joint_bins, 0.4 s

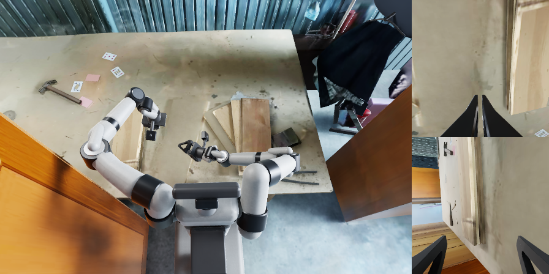R joints -42 38 -86 -110 122 -13 3, 358 106 133, 43 80 -42, -7 -43 -90, 74. L joints -79 53 -73 -85 -36 -67 -60, 418 232 252, 2 12 -99, 9 99 12, 4. Camera -184 -4 1292, 46 0 -89, -3 -100 -2

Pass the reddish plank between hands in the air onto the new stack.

123 196 141 120 132 176 98 214 128 128 128 128 128 128 128 13
